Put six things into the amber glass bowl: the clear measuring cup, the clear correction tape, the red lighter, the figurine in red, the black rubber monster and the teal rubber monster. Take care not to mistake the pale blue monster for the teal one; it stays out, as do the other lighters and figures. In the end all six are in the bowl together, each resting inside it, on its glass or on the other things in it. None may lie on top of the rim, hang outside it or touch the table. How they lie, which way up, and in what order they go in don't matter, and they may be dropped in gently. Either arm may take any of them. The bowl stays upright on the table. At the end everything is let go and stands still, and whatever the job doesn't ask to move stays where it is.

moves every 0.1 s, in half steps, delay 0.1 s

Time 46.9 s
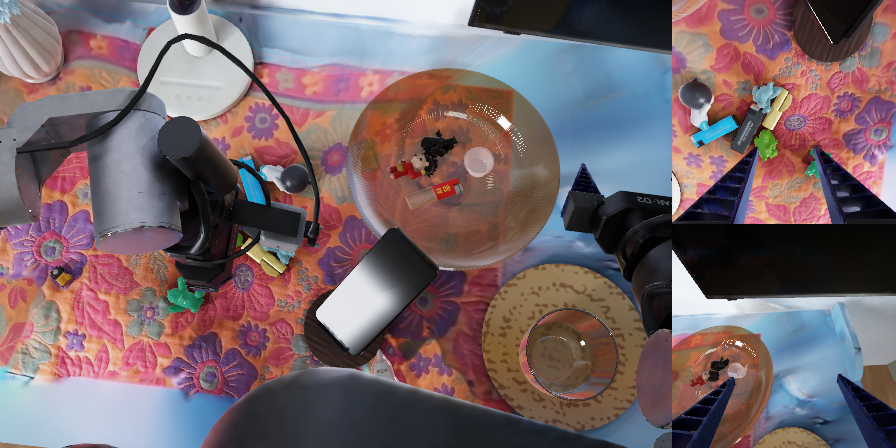C575 R576665308509559580599502488104e558659204 L469700293519598497485500401057e398617277

L447516467501514506500
L458514471501512504500
L465512476500510502500
L482506484
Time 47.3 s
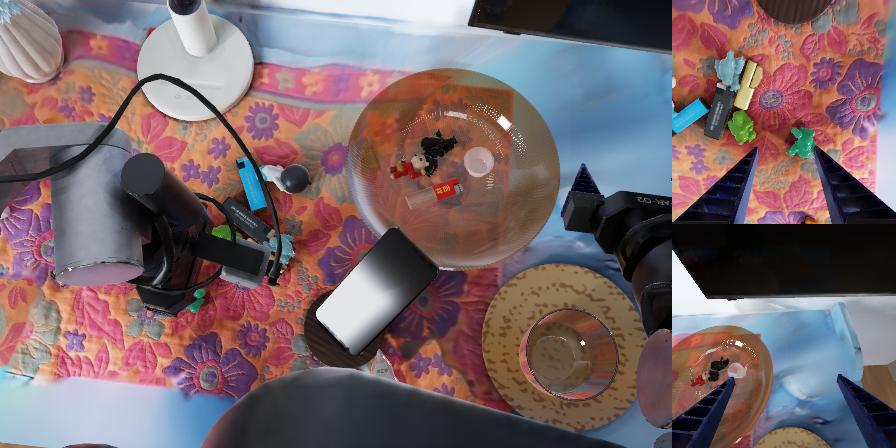C575 R576665308509559580599502488104e558659204 L459703287515599497475500403057e392613272

L487506490500504502500
L485506490
L482508488
L487506490500502500500
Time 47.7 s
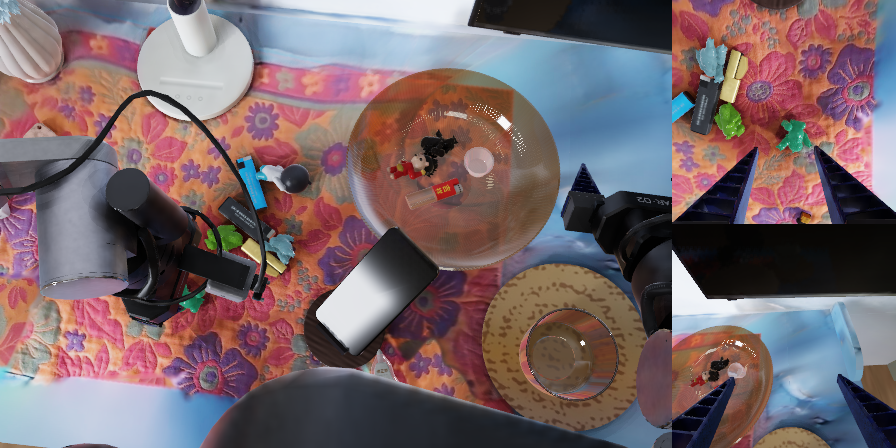C575 R576665308509559580599502488104e558659204 L455705285514599496473500404057e389612270

L491504491
L491504493500504500500
L491504495
L493504495
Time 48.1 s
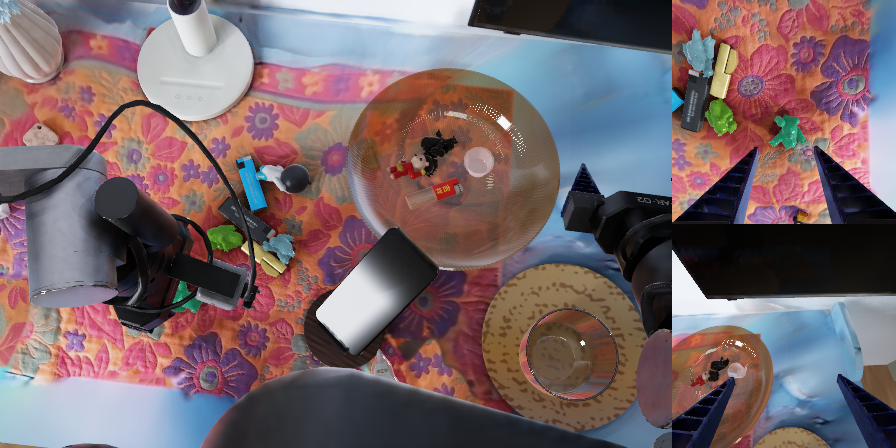C575 R576665308509559580599502488104e558659204 L453706283514599496472500404057e388610269

L493504493
L495502495
L498502496
hold
